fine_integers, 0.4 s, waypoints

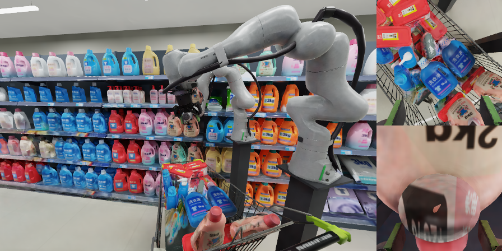R 338 -725 1186, -37 -92 -7, 93 -38 0, 87. L 544 34 1251, -34 -17 -93, -79 59 18, 88. Camera 734 706 1394, -24 -94 -23, -97 25 0
33759,-72474,118631,15520,10470,-14411,8723,54379,3378,125139,12709,-24430,-51,8760

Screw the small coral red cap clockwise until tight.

33764,-72470,118631,15602,10361,-14526,4760,54370,3378,125148,12641,-24437,-12,8727
